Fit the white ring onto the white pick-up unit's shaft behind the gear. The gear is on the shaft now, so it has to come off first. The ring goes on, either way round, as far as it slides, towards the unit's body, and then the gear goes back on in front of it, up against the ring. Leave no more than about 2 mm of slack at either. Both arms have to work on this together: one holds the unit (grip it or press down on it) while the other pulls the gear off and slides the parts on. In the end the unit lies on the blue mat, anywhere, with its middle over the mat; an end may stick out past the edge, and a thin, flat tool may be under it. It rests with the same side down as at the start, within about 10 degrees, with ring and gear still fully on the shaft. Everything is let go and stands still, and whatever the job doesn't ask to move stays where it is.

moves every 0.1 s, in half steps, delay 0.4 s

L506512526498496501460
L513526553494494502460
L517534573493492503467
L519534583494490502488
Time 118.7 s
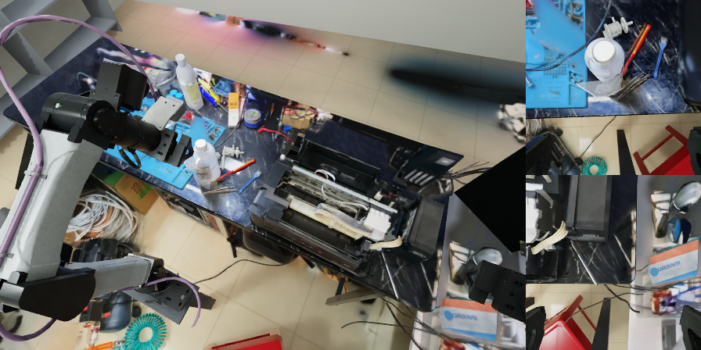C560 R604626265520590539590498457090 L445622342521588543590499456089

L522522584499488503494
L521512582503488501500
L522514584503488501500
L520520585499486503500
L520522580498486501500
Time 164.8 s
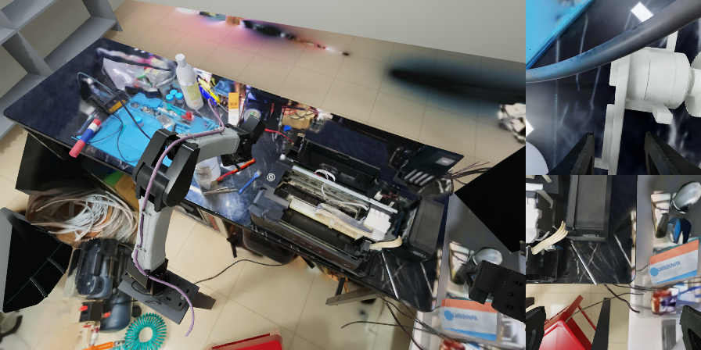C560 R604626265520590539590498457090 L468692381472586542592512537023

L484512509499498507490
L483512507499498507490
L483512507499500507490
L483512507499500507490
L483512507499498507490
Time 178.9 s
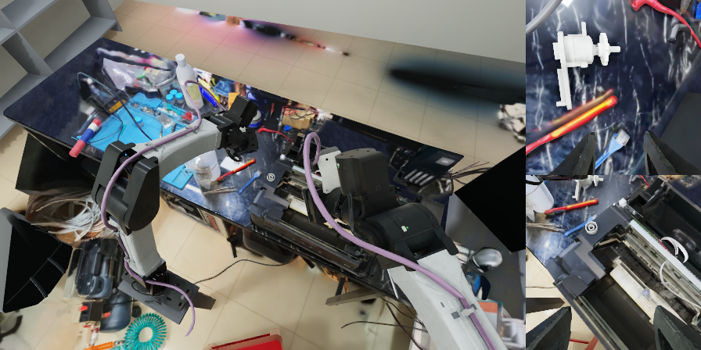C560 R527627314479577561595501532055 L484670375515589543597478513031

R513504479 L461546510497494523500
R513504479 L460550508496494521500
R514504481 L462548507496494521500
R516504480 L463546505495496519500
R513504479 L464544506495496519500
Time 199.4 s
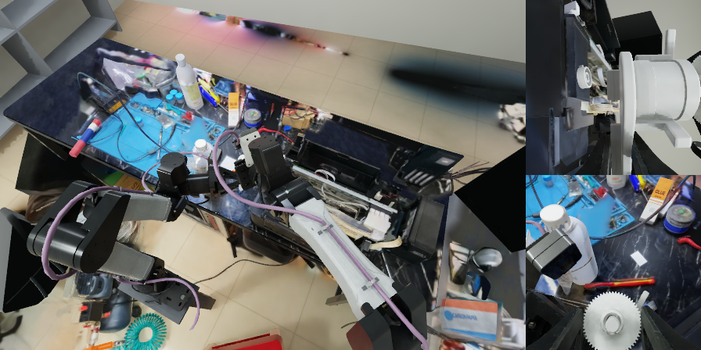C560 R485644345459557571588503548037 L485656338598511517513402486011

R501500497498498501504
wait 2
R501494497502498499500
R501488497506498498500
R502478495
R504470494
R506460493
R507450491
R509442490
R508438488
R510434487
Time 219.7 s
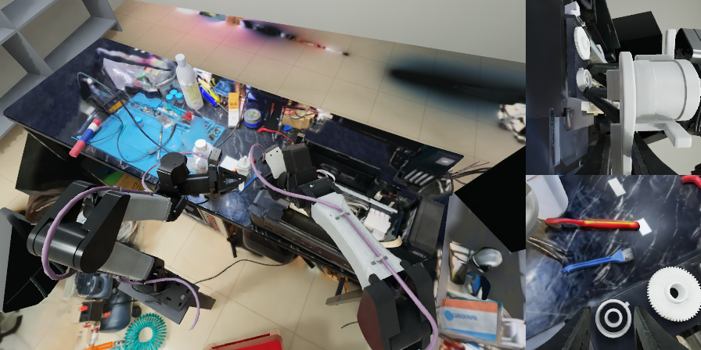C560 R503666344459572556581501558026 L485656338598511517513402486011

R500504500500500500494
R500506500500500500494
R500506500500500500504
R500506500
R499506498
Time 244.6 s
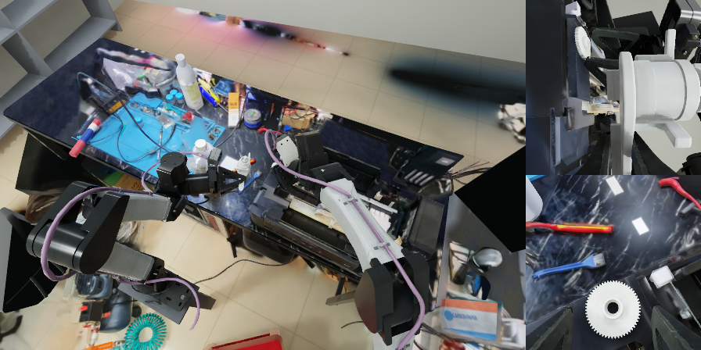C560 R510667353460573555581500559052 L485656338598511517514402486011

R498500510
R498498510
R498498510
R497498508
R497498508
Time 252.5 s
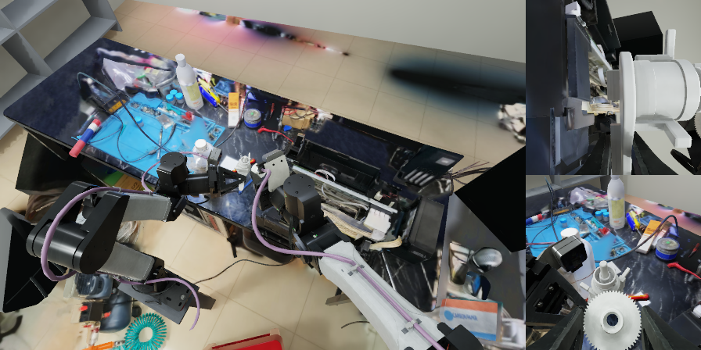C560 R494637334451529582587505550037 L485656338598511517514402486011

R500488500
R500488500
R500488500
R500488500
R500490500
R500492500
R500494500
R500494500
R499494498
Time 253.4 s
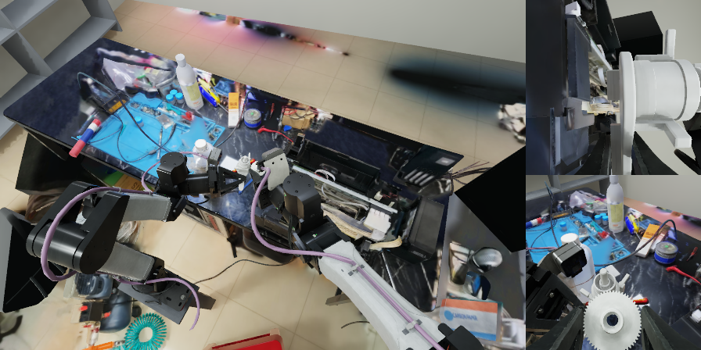C560 R494636335451528583587504549037 L485656338598511517514402486011

R499494498
R499494498
R499494498
R499494498
R499494498
R499494498
R500494500
R502496499
R493492509
R484488520
R477488527
R474510530
R476544530488502492500
R477562529483502490500
R487562521484502492500
R493558514486500493500
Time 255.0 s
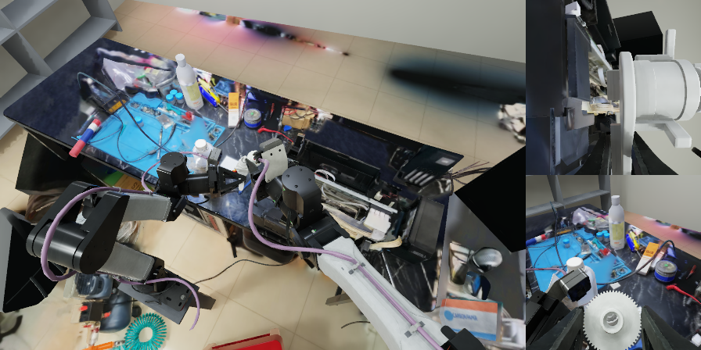C560 R492626337450520584587504550037 L485656338598511517514402486011

R498558510488500492500
R498560510488500492500
R496562510488500492500
R496560510489500494500
R496558510491500493500
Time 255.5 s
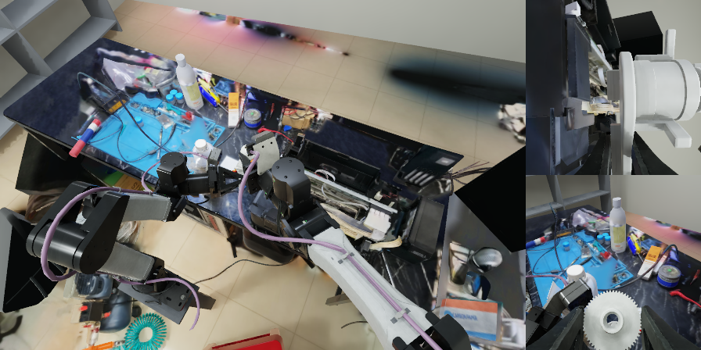C560 R488627341451522584587504549037 L485656338598511517514402486011

R496556510491500495500
R496554510491500495500
R494554511491500495500
R496552510494500496500
R495548509494500496500
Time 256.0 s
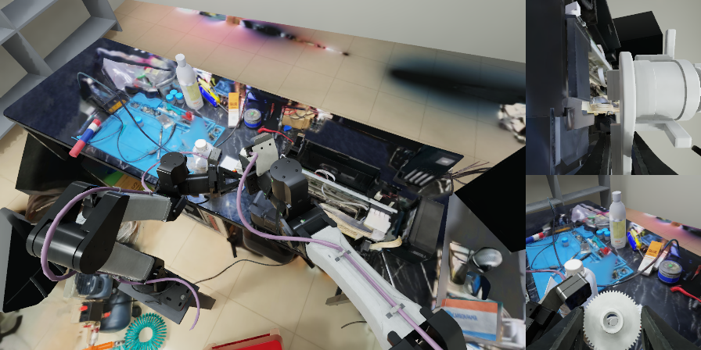C560 R488630341451524584587504549037 L485656338598511517514402486011

R496542506494500496500
R496542506494500496500
R496544506494500496500
R498544505494500496500
R498544505491500495500
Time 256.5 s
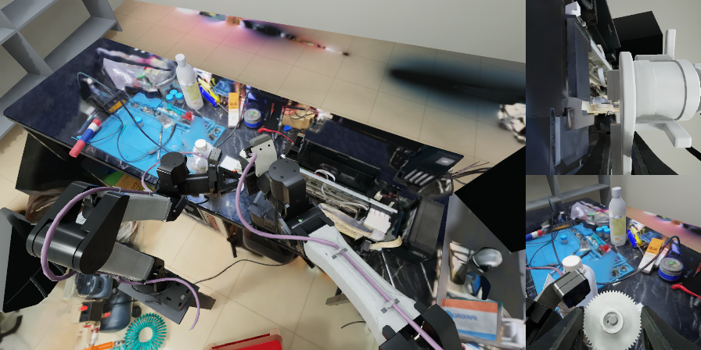C560 R487632342451524584587504549037 L485656338598511517514402486011

R498546505491500495500
R498548505491500495500
R498548505491500495500
R498548505491500495500
R498548505491500495500
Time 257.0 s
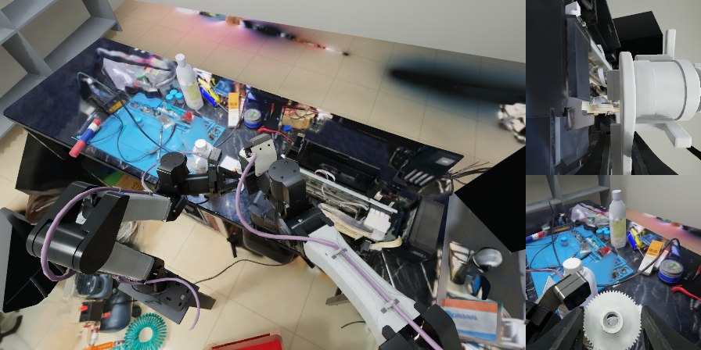C560 R487631342451523584587504549037 L485656338598511517514402486011

R498548505491500495500
R500542504491500495500
R501530502494500496500
R502514499
R501508497
R501508497
R502508499
R501508497
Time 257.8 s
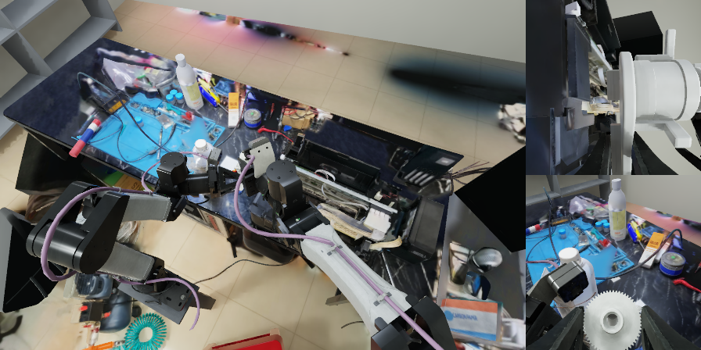C560 R487636343451526583587504549037 L485656338598511517514402486011

R501508497
R501508497
R501508497
R501508497
R502508499
R502508499
R499508503
R496510506
R495510509
R493510514
R496510510
R496508506
R499504503
R499506503
R499506503
R499504503
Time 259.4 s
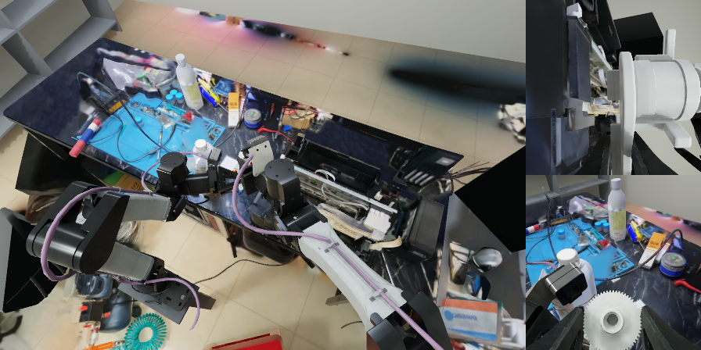C560 R486637344452526584587504549037 L485656338598512518514402487011

R499506503
R499504503
R499506503
R499506503
R499504503
R499504503
R499504503
R497508503485500491500
R498510505473500483500
R497512503463498479500
R501514502460498476500 L503500497
R504520498463498479500 L504500494
R503524497469498483500 L503500492
R504530494478498488500 L505500491
R504534494483498490500 L503500492
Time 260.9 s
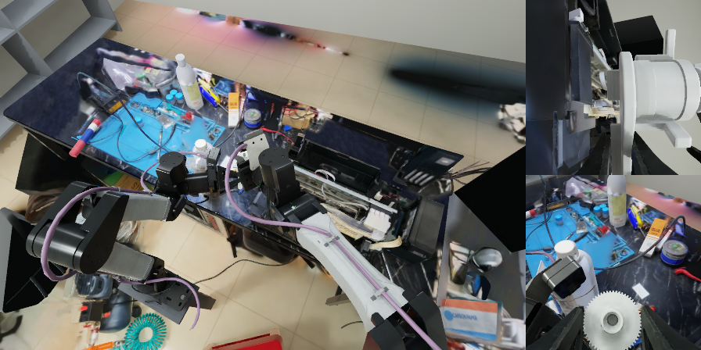C560 R485637345454540579587504549037 L484656339597512519514402487011

R503530497488498492500 L503502492
R504520498491498495500 L503502497
R504510498
R504508498
R503508501
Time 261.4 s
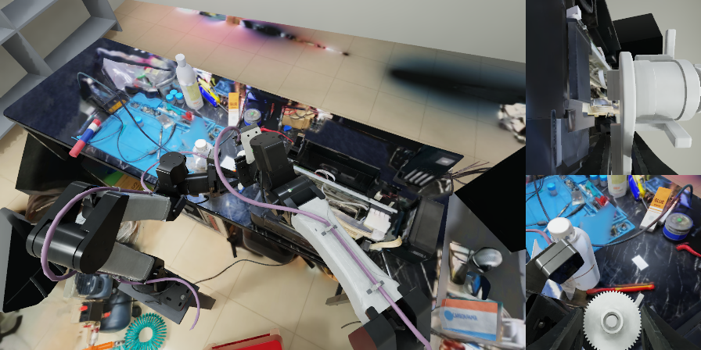C560 R485640345458555572587504548037 L484656338598511518514402486011

R502508499
R503508501
R503508501
R503508501
R503508501
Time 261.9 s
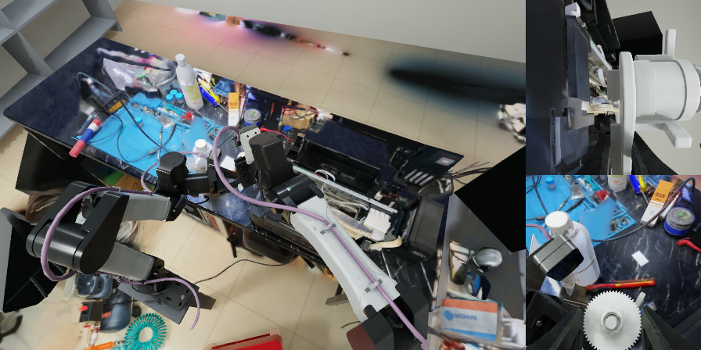C560 R485641345458557571587504548037 L485656338598511517514402486011

R503508501
R503508501
R503508501
R503508501
R503508501
R503508501
R502506499499498498517
R502504499499498498517
R502500499499498498512
R504492498 L495502504
R512480482 L495502504
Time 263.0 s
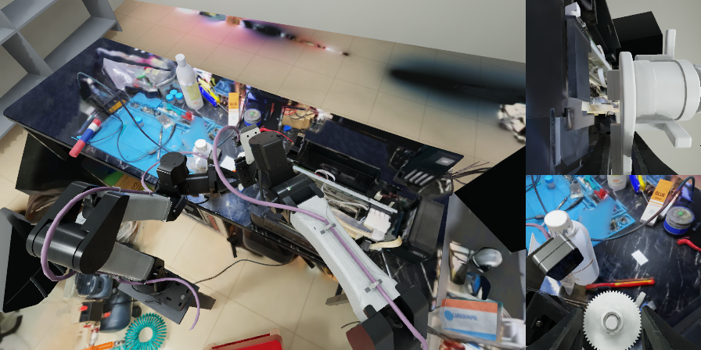C560 R485641345459557571588504548039 L485656338598511517514402486011

R521472467 L497502503
R541470457 L496502502
R560456456506500504500 L497502503
R571434457509500505500 L497502503
R585426465510504504500 L497502503
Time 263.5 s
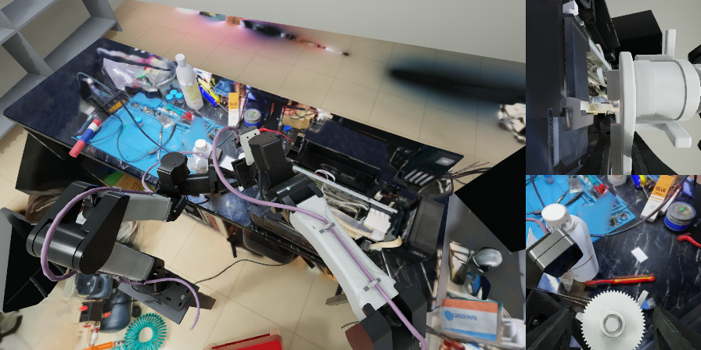C560 R486643344459560569587504548053 L485656338598511517514402485011

R580432469508504503500 L497502503
R575440456502506499500 L482492494495492509490
R569450441494506496500 L468480485494486516490
R570458428489506494500 L457470475492482523490
R557466439491506493500 L462484481490484522490
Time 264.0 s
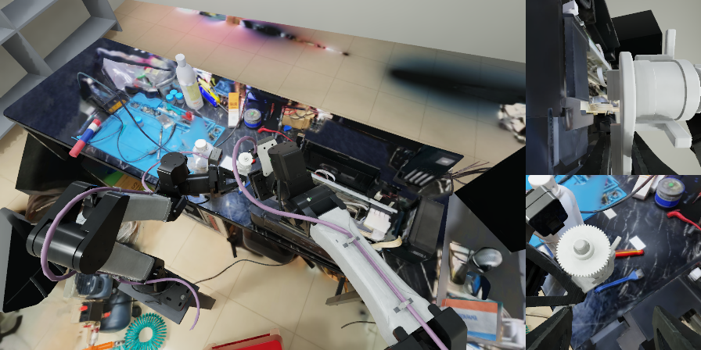C560 R497642336462563567588504546053 L485656338598511517514402485011

R563470439488508492500 L459508489480482526490
R569474437487510490500 L453520496473478529490
R580474428485512489500 L441512494474476532490
R568472439490510491500 L452504494483482527490
R569470437488510492500 L450504495483482527490
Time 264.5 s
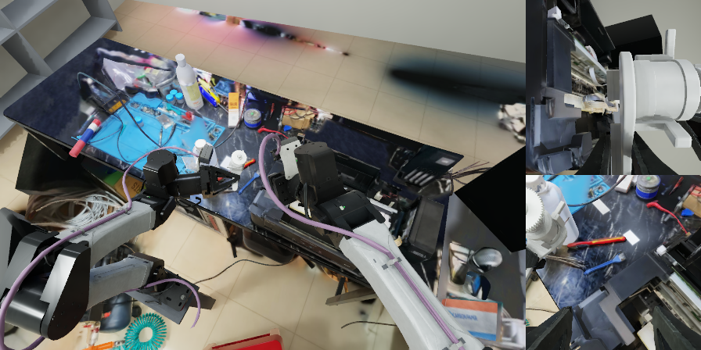C560 R509635329466566567590503543053 L481647334596516522520404482011

R571476431486510488500 L445514493479482528490
R581476425484512487500 L434508493480478530490
R567472437489510489500 L447502492486484523490
R544474456495506493500 L439502493484482528490
R523480471 L424504495480478536490
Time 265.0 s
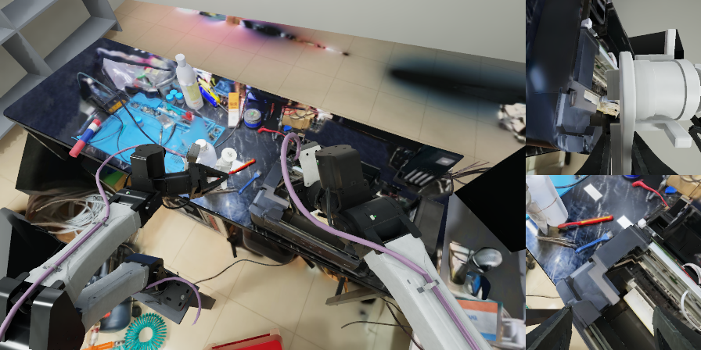C560 R519631320473573562593503537053 L473646334590531531535407493011

R514482481 L416502500479472543490
R514478486 L418506501478470546490
R512476488 L421522498473470546490
R512476488 L420530501472468546490
R512476488 L415528505472466546490
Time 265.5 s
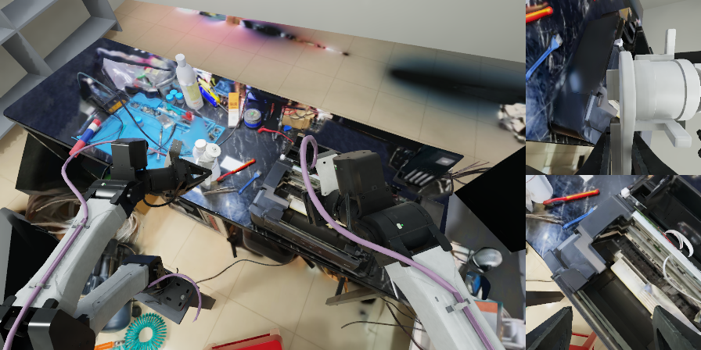C560 R527630313478579557594501533053 L461643336578547541550413504011

R511474489506502500500 L414522507474466548490
R511474489 L413518510477464549490
R512474488506502500500 L413518510477464549490
R511474489506502500500 L408520514477462549490
R511474489506502500500 L404522518476462547490
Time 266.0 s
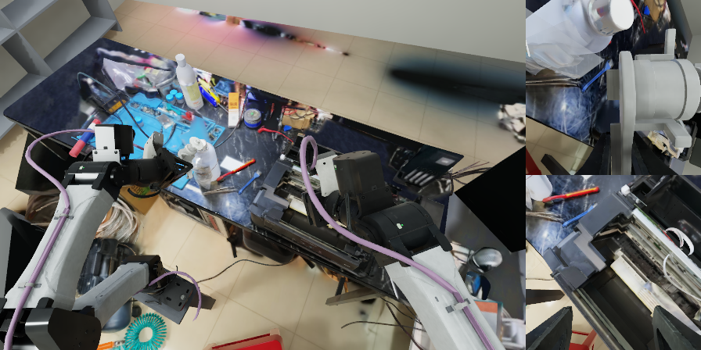C560 R527630313479579557594501533053 L448642340555568548568430522011

R511474489506502500500 L400526524476462547490
R511474491506502500500 L399526527477464544490
R511474491506502500500 L414522518482470536490
R510476492 L414520518484470535490
R510476492 L412518523485468537490
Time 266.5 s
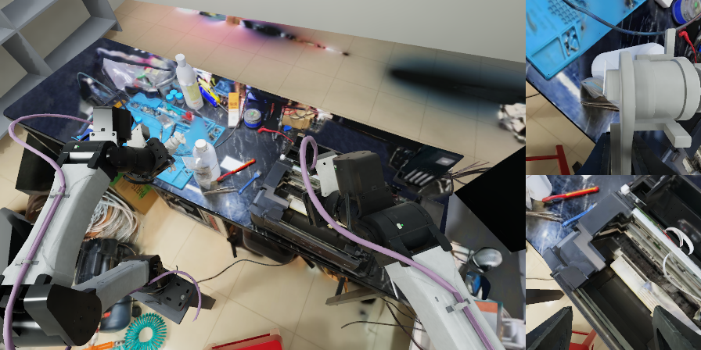C560 R527630313479580557594501533053 L434644346525584549578453541011

R510476492 L423512523488472533490
R508478492 L420522527488468538490
R508476492 L418530526486466540490
R508476492 L423546528490470534490
R508476492 L433558526494476526490
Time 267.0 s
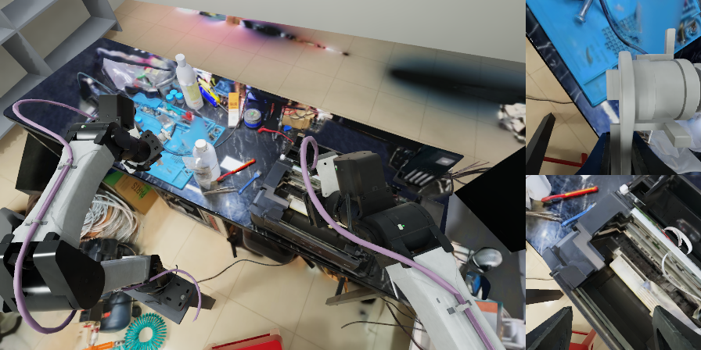C560 R527630312479580557594501533053 L421649353501591542579473556011

R508476492 L452570514499484518490
R508476492 L462586503496486512490
R508476492 L472572496496490510490
R507480495 L478572498497490508490
R506488498 L479574502501492508490
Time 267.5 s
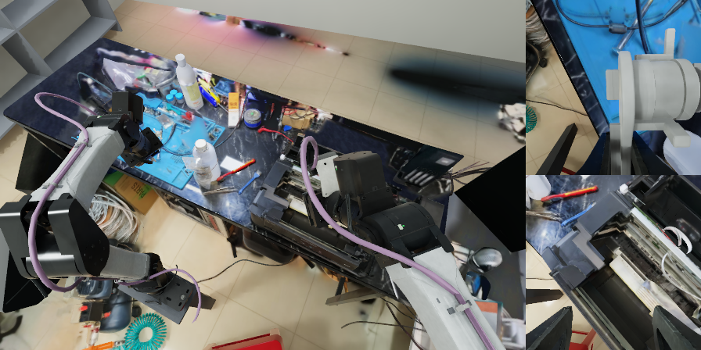C560 R527630312479580557594501533053 L411658360481591537575489566011

R504498500 L480568500499492507490
R503502501 L481576497496492506490
R503504501 L482570499499492507490
R503504501 L482570499499492507490
R503504501 L486560497497492508490
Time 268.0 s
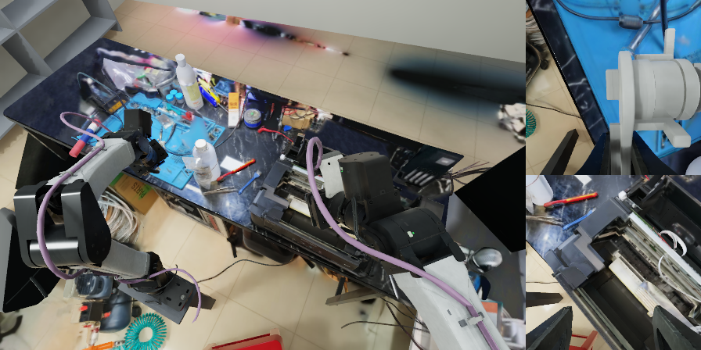C560 R528627311479578559594500533053 L409673360479591536574491567011

L490548502497492508490
L489528500499492507490
R503504501 L490526496497492508490
L494528490494492507490
L495534487490492508490
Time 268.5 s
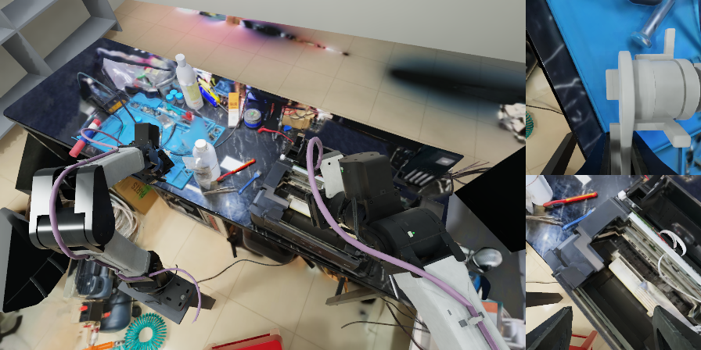C560 R528627311479578559594500533053 L409686362478591535574491567011

L494532481490492508490
L492528480490492508490
L492526482490492508490
L491528484489492509490
L493532483489494509490
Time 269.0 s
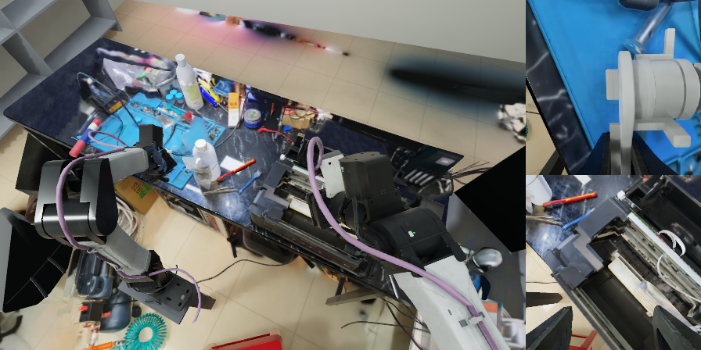C560 R528627311479578559595500533053 L410689364477590537573491568011

L490524482490494508490
L487514484492494508490
L488512481492492508490
L487512479490492506490
L487514479490494506490
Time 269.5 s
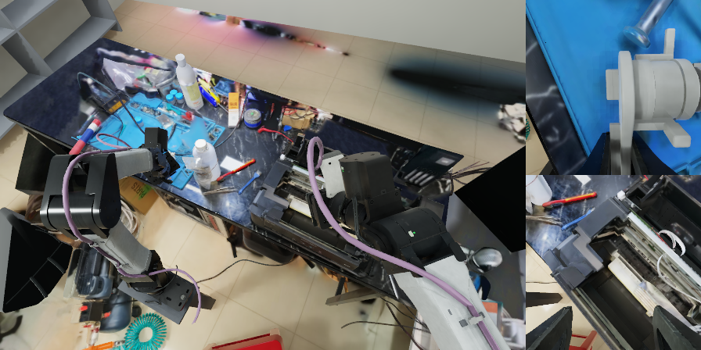C560 R528627311479578559595500533053 L410693364476590536573493568011

L489514479490494506490
L489512479490494506490
L489512479490494506490
L487512479490494506490
L487512479490494506490
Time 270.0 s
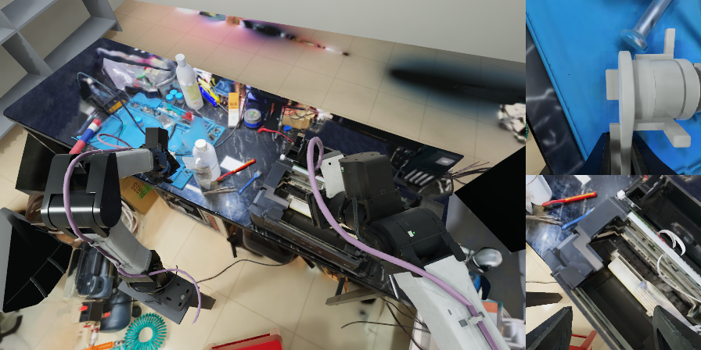C560 R528627311479578559595500533053 L410693365476590536573492568011

L489512479490494506490
L489512479490494506490
L487512479490494506490
L487512479490494506490
L489512479490494506490
L489512479490494506490
L489512479490494506490
L489512479490494506490
L487512479490494506490
L490512480492494506490
L492510480491496504490
L494512481491496504490
L494512481491498504490
L494512481491498504490
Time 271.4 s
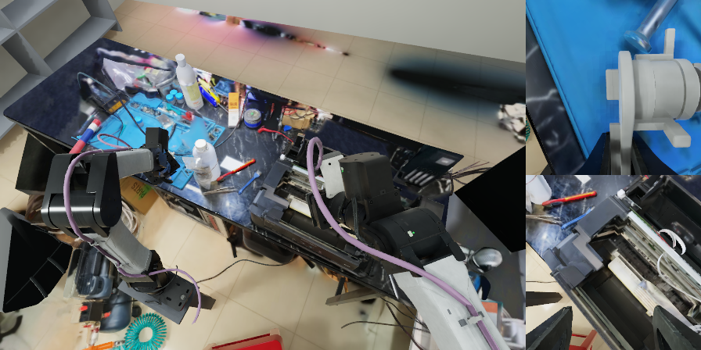C560 R529627311480578559595500533053 L410693365474590536572493569011

L494512481491498504490
L494512481490498502490
L496510484490498502522
L497508488490498502522
L497506488490498502518
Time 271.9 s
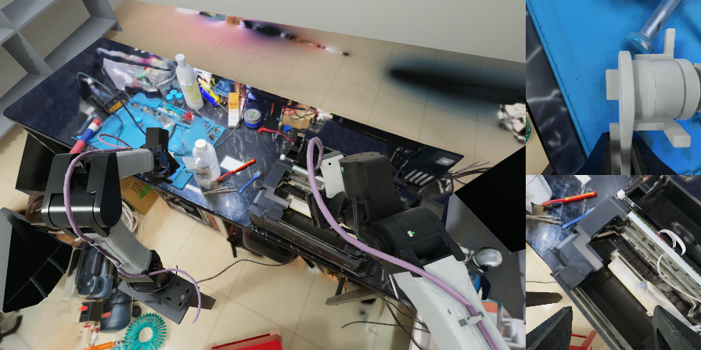C560 R528627311479578559595500533053 L410693365473590536572494569011

L496508484492498501500
L500494480492498501500
L503482477492498501500
L507468475492498501500
L509454479494498500500
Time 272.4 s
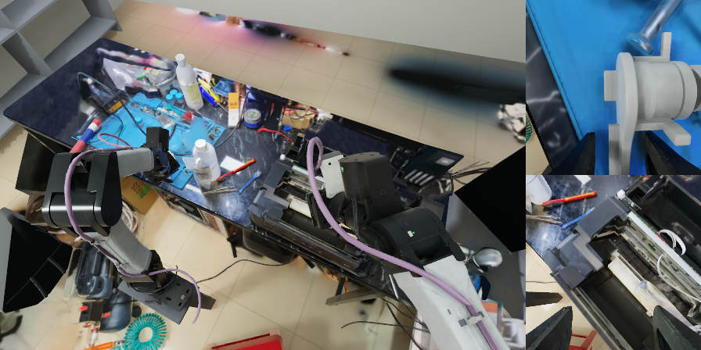C560 R528627311479578559595500533053 L410693365473590535572494569032

L512424493490498498500
L515402505484498494500
L520390507479498491500
L524394494473498487500
L522442469471500488500
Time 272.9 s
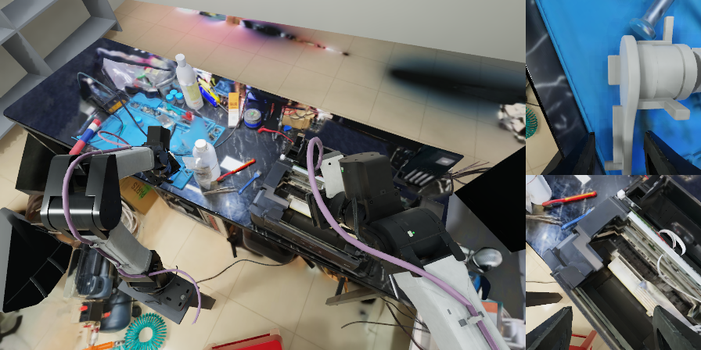C560 R528627311479578559595500533053 L411690363474591532572497569032

L516486454470500491500
L510522446472500494500
L508524456476500495500
L507514471485500495500
L508510477490500496500
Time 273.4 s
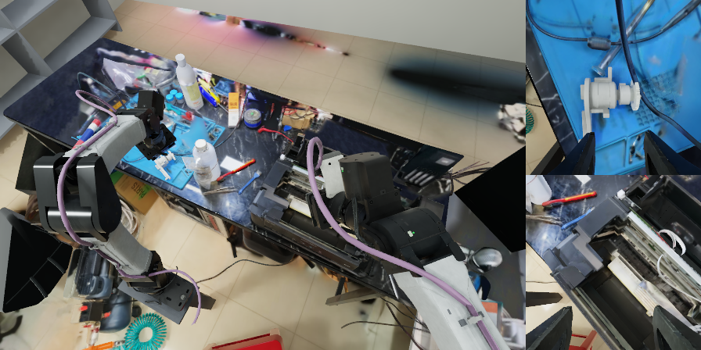C560 R528627311479578559595500533053 L413668372476592532571494570032

L507510480490500496500
L507510480490500496500
L507510480490500496500
L506510482490500496500
L506510482490500496500
L505508485492500497500
L504504490
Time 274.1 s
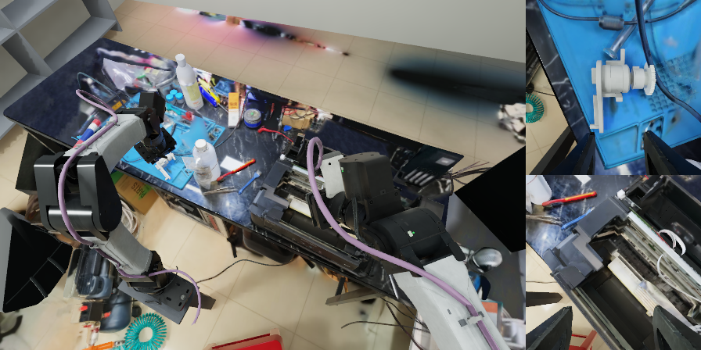C560 R528627311479578559595500533053 L414670368477594525571499570032

L504502490
L502502490
L504502490
L504502490
L502502490
L502502490
L504502490
L502502490
L502502490
L502502490
L504502490
L504502490
L503502492
L503502492
L501502493
L501502493
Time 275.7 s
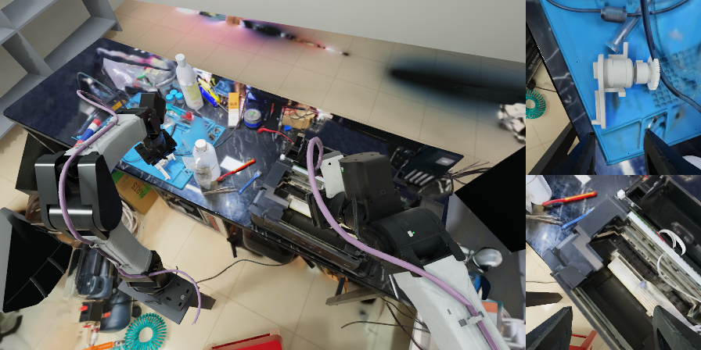C560 R528627311479578559595500533053 L414671367478595522571500570032

L501502493
L501502493
L501502493
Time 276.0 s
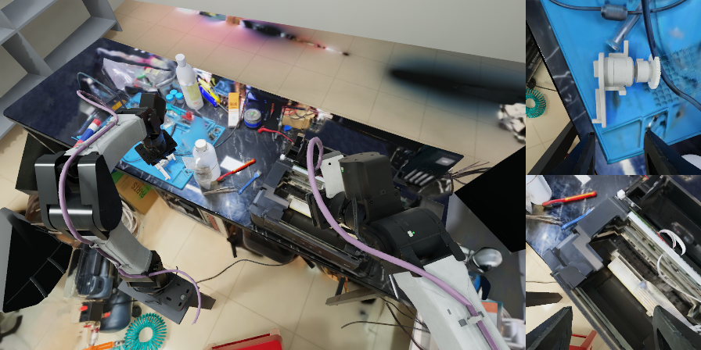C560 R528627311479578559595500533053 L414671366478595522571500570032

done
